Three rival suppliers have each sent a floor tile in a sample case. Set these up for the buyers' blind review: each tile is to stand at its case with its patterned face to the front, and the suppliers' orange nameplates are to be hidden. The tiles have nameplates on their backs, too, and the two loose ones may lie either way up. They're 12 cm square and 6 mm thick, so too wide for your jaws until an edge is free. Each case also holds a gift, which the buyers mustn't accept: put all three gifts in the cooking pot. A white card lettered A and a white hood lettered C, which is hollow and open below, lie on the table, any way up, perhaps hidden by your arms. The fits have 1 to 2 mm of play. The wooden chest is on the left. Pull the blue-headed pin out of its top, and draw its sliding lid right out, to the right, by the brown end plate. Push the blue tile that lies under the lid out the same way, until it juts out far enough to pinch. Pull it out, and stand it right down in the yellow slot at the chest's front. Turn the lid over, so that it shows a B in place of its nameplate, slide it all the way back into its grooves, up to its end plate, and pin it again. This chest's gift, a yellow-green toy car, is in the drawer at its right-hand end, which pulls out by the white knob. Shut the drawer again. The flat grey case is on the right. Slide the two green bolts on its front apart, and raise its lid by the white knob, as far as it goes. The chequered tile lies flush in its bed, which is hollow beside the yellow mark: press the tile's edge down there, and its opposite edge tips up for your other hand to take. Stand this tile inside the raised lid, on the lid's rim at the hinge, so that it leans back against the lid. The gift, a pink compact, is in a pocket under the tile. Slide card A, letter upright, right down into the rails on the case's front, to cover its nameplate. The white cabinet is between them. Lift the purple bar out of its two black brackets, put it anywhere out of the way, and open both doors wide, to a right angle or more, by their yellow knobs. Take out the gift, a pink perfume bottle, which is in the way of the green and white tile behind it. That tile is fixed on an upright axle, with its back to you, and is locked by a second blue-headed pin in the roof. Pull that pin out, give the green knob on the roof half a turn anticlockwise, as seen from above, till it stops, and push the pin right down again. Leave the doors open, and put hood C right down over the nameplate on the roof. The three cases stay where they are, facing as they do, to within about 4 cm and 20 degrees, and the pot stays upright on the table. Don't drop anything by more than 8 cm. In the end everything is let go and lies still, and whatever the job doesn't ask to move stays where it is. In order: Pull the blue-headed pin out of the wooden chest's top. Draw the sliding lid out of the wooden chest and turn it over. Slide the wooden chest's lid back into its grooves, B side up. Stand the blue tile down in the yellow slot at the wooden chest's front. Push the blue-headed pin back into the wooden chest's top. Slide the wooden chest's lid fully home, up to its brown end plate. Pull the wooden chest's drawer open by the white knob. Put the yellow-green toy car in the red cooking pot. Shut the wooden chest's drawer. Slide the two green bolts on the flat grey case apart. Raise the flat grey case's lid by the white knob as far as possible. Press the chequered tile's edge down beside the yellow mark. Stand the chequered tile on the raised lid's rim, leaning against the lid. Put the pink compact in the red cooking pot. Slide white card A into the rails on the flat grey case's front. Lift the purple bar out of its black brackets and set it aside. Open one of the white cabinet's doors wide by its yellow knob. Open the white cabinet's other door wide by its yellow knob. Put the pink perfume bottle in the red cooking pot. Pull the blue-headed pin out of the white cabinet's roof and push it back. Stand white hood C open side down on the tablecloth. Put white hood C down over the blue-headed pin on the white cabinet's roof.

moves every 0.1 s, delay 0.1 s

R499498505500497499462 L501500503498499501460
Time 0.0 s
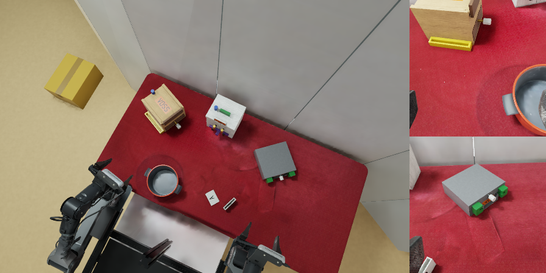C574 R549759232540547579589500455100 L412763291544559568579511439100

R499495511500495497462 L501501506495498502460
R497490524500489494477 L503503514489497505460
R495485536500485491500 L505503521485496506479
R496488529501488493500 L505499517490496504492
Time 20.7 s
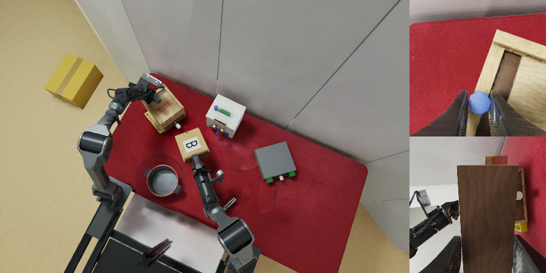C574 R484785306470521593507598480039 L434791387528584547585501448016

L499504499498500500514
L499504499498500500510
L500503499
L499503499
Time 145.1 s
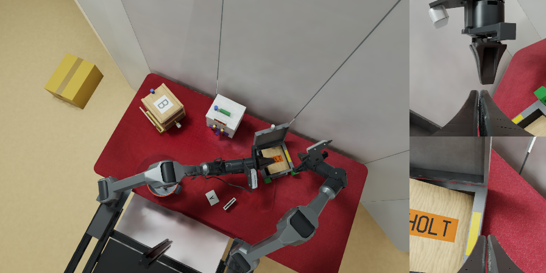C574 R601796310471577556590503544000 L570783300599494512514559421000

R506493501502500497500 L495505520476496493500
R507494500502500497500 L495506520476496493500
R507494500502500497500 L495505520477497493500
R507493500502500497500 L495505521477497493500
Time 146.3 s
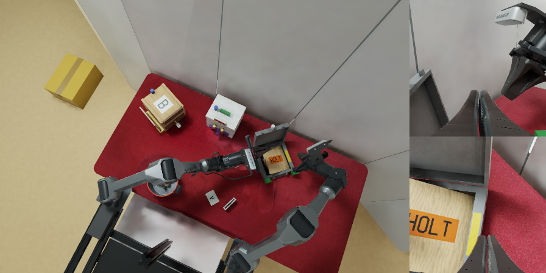C574 R600796310470577556590503544000 L567780313596486526526501404000

R507494500502501497500 L497509513493500499500
R507494500502500497500 L498510511495500500500
R507494500502500497500 L498510508
R507494501502501497500 L499510504
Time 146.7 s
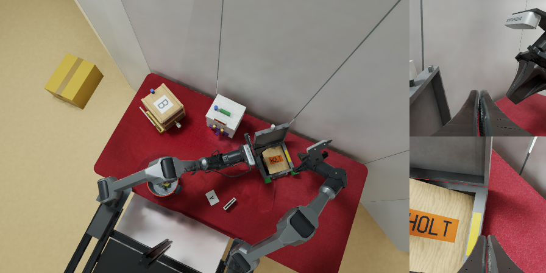C574 R600796310470577556590502544000 L566780316595485528527492404000

R506494501502501497500 L500509502
R506494501502501498500 L500509502
R507494500502501498500 L500509502
R507494500502501497500 L500509502
R506494500502500497500 L500510502
R506494500502500497500 L499508502
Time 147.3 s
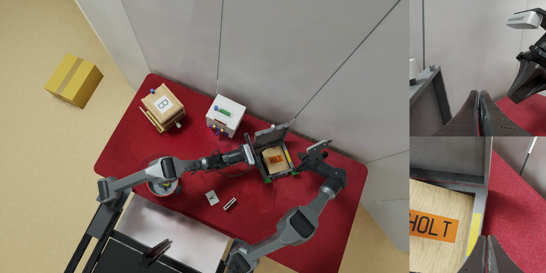C574 R600796310470577556590502544000 L566780317595486528527492404000

R507494500502501497500 L499505502
R506494500502501498500 L499503501
R506494500502501498500 L499503501
R506494501502501497500 L500503501
R506495500501501497500 L500503501
R507495500 L499503501
R507494500502501497500 L499503501
R507494500502501497500 L500503501
R507495500501501497500 L500503501
R507495500501501497500 L499503501
R507494500502501497500 L499503501
R508494499502501497500 L500505500502500502530
R508495499501501497500 L500507499505501503530
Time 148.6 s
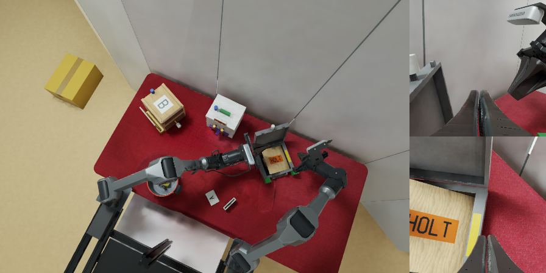C574 R600795310470577556590502544000 L566781317595486528527493404005

R507495500501501497500 L500510495510502506519
R507494500502501497500 L500512492515503509500
R507495500502501497500 L499516490519503511500
R507495500501501497500 L499518489521503513500
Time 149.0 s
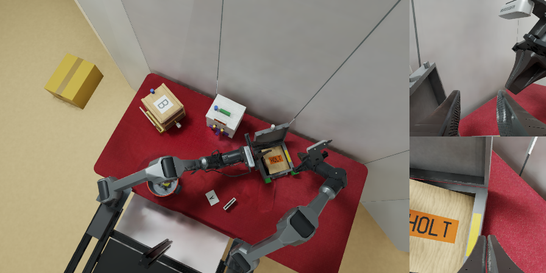C574 R600795310470577556590502544000 L566783315596488523524503403029

R507495500501501497500 L499515489522503513500
R507494500502501497500 L499512488522504513500
R507494500502501497500 L499510489522504512500
R508494500502501497500 L499510489522504512500
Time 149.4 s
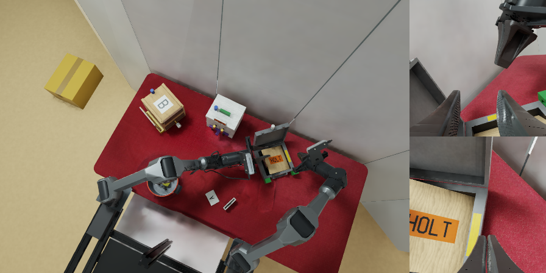C574 R600795310470577556590502544000 L566788311599496517517529406029

R507494500502501497500 L499511489522504512500
R507495500501501497500 L499512489522504512500
R507495500501501497500 L499512489522504512500
R507494500502501497500 L499512488522504513500
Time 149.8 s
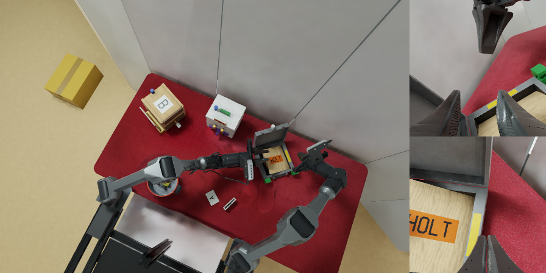C574 R600795310470577556590502544000 L566792307599504511508552415029

R508494500502501497500 L498512488521504513500
R507495500501501497500 L499512486521504513500
R507494500502501497500 L499512484522504512500
R507494500502501497500 L499513483522505512500
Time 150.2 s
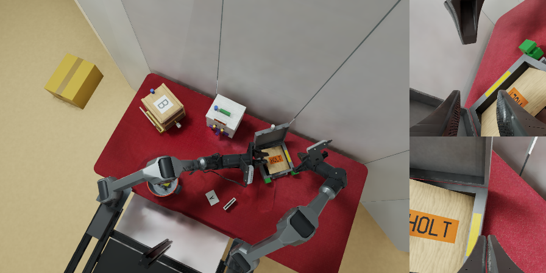C574 R600795310470577556590502544000 L566795305599515509496571429029

R508495500501501497500 L499512483522505512500
R507495500501501497500 L499512484521505512500
R507494500502501497500 L499511485522504512500
R508494500502501497500 L499510485522504512500
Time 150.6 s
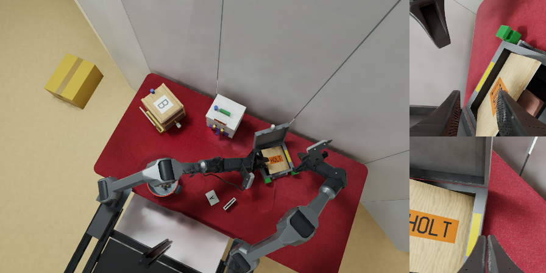C574 R600795310470577556590502544000 L566800300596525508483584449029

R508495500501501497500 L499508487521504511500
R507494500502501497500 L500505488518503510500
R507494500502501497500 L500502491514503507500
R507495500501501497500 L500501492512502506500
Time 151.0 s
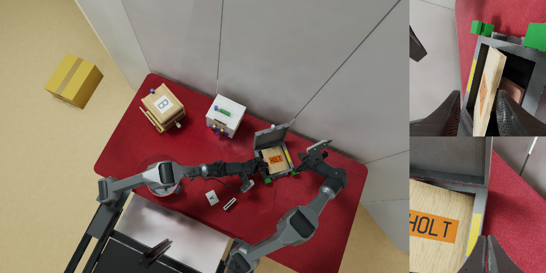C574 R600795310470577556590502544000 L565804297593535510470591470029

R507495500501501497500 L500501492511502506500
R507494500502501497500 L500502492511502507500
R508494499502501497500 L500500493507502505500
R508494499501501497500 L500500493506501504500
